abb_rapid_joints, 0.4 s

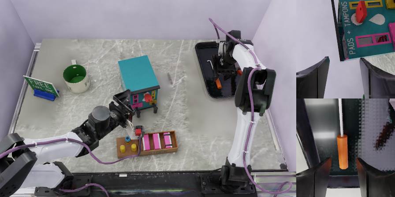R joints -6 132 110 -52 -3 -10, 477 -353 45, 27 3 -96, 9 -100 -1, 45. L joints -46 71 20 38 -2 86, 290 68 176, 70 -68 -23, -22 10 -97, 50. Camera -174 22 975, 50 -3 -87, -2 -100 3
T_ROB_R: MoveAbsJ [-5.7,132.1,109.9,-52.3,-3.0,-10.1], vmax, fine, tool0;
T_ROB_R: g_MoveTo 45.1;
T_ROB_L: MoveAbsJ [-45.9,71.2,20.3,37.6,-2.1,85.8], vmax, fine, tool0;
T_ROB_L: g_MoveTo 50.3;

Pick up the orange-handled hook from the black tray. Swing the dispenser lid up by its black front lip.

T_ROB_R: MoveAbsJ [-5.3,133.0,105.8,-47.3,-2.5,-10.4], vmax, fine, tool0;
T_ROB_R: g_MoveTo 45.8;
T_ROB_L: MoveAbsJ [-47.0,76.2,22.7,41.3,-3.1,85.5], vmax, fine, tool0;
T_ROB_L: g_MoveTo 49.5;
